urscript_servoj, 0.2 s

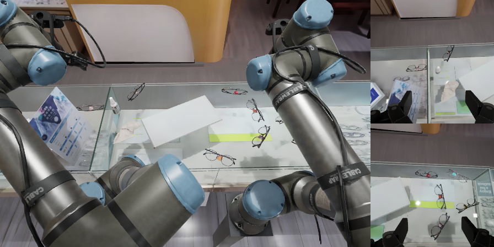R joints -75 -62 -113 -74 83 11, 410 -339 363, 40 -3 -92, 4 -100 5, 88. L joints -46 -55 -109 -85 72 42, 380 343 420, 49 -1 -87, -2 -100 0, 88. Camera -196 -28 916, 57 -1 -82, -2 -100 0
servoj([-1.3026, -1.0778, -1.9726, -1.2913, 1.4538, 0.1869]) # right
rq_move(0) # right
servoj([-0.8026, -0.9593, -1.9011, -1.4892, 1.2487, 0.7271]) # left
rq_move(0) # left

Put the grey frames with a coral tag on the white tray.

servoj([-1.3920, -1.3071, -2.0101, -1.1589, 1.4974, 0.0620]) # right
